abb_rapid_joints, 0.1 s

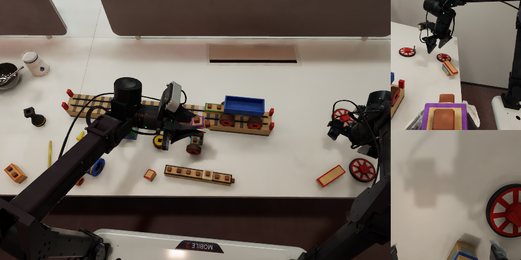R joints -19 109 93 -63 3 9, 379 -448 100, 13 -12 -98, -48 -87 4, 72. L joints -20 85 70 -10 66 12, 312 24 293, 2 -99 -16, -97 -5 23, 31. Camera 15 5 878, 43 4 -90, 8 -100 0
T_ROB_R: MoveAbsJ [-19.3,109.4,93.4,-62.9,2.9,8.7], vmax, fine, tool0;
T_ROB_R: g_MoveTo 71.7;
T_ROB_L: MoveAbsJ [-20.3,85.5,70.5,-9.7,66.2,12.4], vmax, fine, tool0;
T_ROB_L: g_MoveTo 30.9;

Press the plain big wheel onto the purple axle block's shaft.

T_ROB_R: MoveAbsJ [-24.1,111.7,95.3,-65.5,1.3,15.1], vmax, fine, tool0;
T_ROB_R: g_MoveTo 71.9;
T_ROB_L: MoveAbsJ [-20.3,85.7,70.8,-9.1,65.7,13.2], vmax, fine, tool0;
T_ROB_L: g_MoveTo 0.0;
